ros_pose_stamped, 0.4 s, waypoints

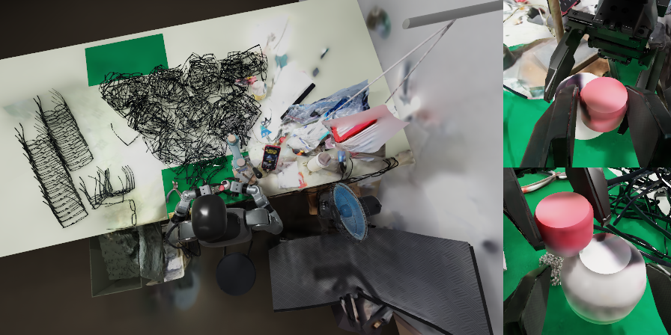R 175 -6 68, 34 88 -33, 93 -36 0, 63. L 161 12 107, 8 -94 -34, -100 -7 -4, 29. Camera 77 -130 1133, 16 -3 -99, -18 -98 0
right_pose: {position: {x: 0.1754, y: -0.0065, z: 0.0681}, orientation: {x: -0.672, y: -0.462, z: -0.479, w: 0.326}}
right_gripper: {position: 0.0635}
left_pose: {position: {x: 0.1613, y: 0.0118, z: 0.1071}, orientation: {x: 0.591, y: -0.567, z: 0.429, w: 0.381}}
left_gripper: {position: 0.0295}

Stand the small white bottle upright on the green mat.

right_pose: {position: {x: 0.1320, y: -0.1610, z: 0.0809}, orientation: {x: -0.713, y: -0.333, z: -0.584, w: 0.201}}
right_gripper: {position: 0.0818}
left_pose: {position: {x: 0.1619, y: 0.0127, z: 0.1067}, orientation: {x: 0.592, y: -0.568, z: 0.429, w: 0.379}}
left_gripper: {position: 0.0004}
